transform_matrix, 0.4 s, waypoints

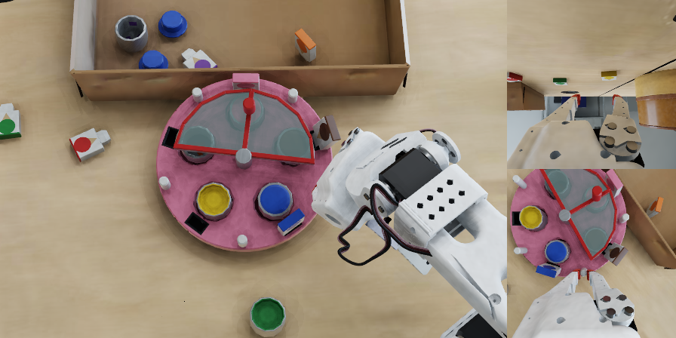R 169 -84 50, 39 22 -90, 76 -62 18, 8. L 171 234 44, 80 15 -58, -18 98 2, 37. Camera -120 -2 700, 42 -3 -91, -4 -100 1
right matrix: 0.517 0.762 0.389 0.169 0.753 -0.621 0.216 -0.084 0.407 0.181 -0.895 0.050; gripper: 0.008
left matrix: -0.576 -0.176 0.798 0.171 -0.086 0.984 0.155 0.234 -0.813 0.021 -0.582 0.044; gripper: 0.037

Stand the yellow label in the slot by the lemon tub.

right matrix: 0.512 0.763 0.394 0.170 0.754 -0.619 0.218 -0.085 0.411 0.185 -0.893 0.050; gripper: 0.000
left matrix: -0.551 -0.293 0.782 0.170 -0.163 0.956 0.244 0.254 -0.819 0.006 -0.574 0.027; gripper: 0.036
